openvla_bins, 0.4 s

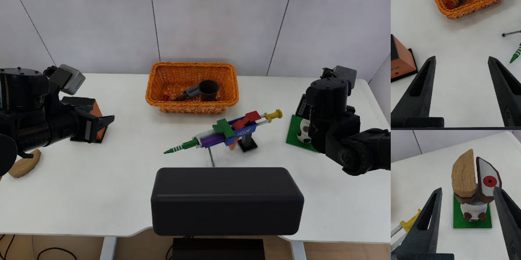R 302 -74 634, 34 -47 81, 93 30 -21, 55. L -207 -35 568, 36 -25 90, 90 36 -27, 58. Camera 694, 0 -59 -80

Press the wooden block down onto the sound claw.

126 131 122 127 128 129 158 128 128 128 128 128 128 153
